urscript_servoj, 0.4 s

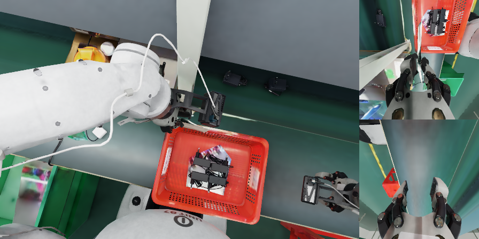R joints 89 -49 -119 -124 -45 -37 0, 251 -400 172, 0 14 -99, 100 1 0, 59. L joints 107 73 -122 -115 -27 -35 -25, 332 54 321, 1 -32 -95, -100 -2 0, 9. Camera 229 30 897, 17 4 -98, 23 -97 0
servoj([1.5495, -0.8466, -2.0726, -2.1561, -0.7859, -0.6444, 0.0001]) # right
rq_move(129) # right
servoj([1.8630, 1.2790, -2.1303, -2.0009, -0.4658, -0.6146, -0.4367]) # left
rq_move(237) # left

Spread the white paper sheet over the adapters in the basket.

servoj([1.5375, -0.8637, -2.0733, -2.1568, -0.7829, -0.6288, -0.0173]) # right
servoj([1.9247, 1.5555, -2.3188, -1.8432, -0.7227, -0.5178, -0.5002]) # left
rq_move(255) # left
